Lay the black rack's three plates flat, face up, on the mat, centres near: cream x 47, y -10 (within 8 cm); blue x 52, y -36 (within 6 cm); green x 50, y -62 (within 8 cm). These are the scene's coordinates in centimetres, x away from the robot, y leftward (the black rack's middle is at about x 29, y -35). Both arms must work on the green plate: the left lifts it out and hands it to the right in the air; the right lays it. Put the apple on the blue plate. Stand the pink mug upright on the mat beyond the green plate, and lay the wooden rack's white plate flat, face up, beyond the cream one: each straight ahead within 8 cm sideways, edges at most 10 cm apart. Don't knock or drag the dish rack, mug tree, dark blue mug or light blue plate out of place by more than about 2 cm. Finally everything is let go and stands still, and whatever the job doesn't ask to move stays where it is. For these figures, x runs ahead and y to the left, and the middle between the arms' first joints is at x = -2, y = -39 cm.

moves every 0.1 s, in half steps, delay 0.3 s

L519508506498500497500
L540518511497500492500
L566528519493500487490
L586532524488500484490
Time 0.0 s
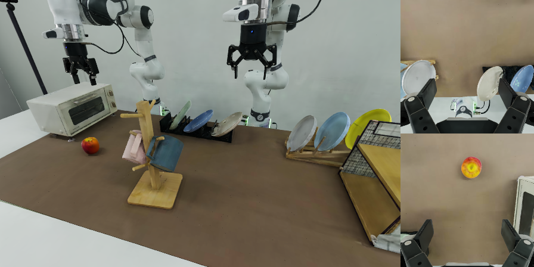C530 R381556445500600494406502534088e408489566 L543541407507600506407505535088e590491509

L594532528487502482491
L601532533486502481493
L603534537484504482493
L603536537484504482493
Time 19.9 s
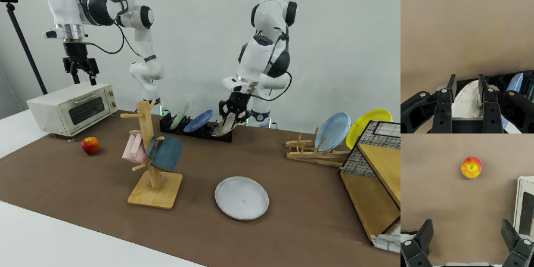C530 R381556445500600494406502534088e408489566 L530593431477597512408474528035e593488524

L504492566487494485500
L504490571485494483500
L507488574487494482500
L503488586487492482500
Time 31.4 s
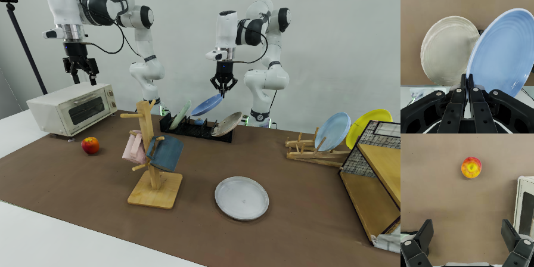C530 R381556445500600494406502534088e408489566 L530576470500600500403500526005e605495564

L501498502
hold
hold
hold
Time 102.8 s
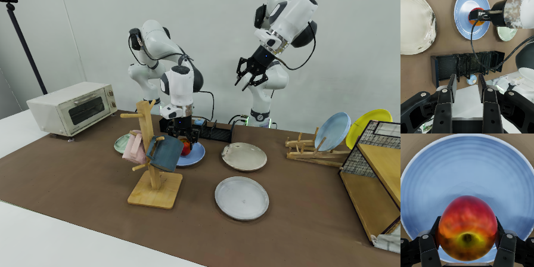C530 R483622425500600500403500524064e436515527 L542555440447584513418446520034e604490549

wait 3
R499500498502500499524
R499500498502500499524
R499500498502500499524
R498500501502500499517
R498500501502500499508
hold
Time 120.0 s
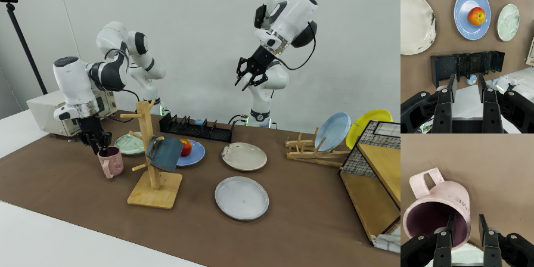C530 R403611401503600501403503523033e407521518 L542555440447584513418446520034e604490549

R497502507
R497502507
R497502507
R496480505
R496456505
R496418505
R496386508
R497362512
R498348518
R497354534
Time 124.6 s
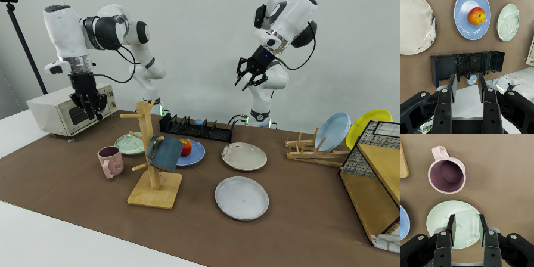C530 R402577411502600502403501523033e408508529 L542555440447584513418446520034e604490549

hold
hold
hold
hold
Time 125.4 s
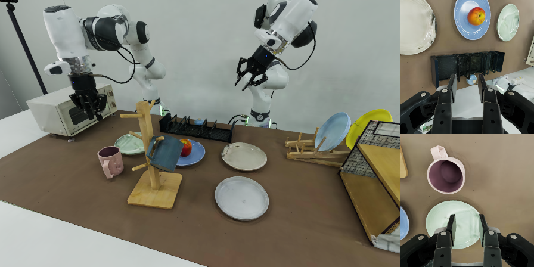C530 R402577411502600502403501523033e408508529 L542555440447584513418446520034e604490549

hold
hold
hold
hold
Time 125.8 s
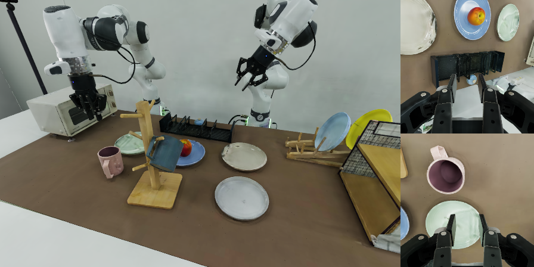C530 R402577411502600502403501523033e408508529 L542555440447584513418446520034e604490549

done
